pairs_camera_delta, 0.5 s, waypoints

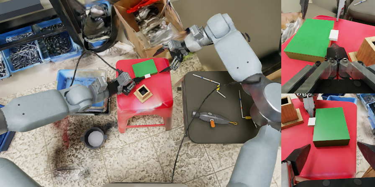R 74 -133 934, -77 41 49, -30 -91 29, 86. L 11 -65 918, 80 -28 52, 47 84 -28, 0. Camera 1285, -1 -31 -95

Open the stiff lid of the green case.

R: position x=-12 y=+10 z=+7 rotation rx=-0.4 ry=+0.0 rz=-0.3 grip=-36 | L: position x=+12 y=-3 z=+6 rotation rx=+0.0 ry=-0.1 rz=+0.0
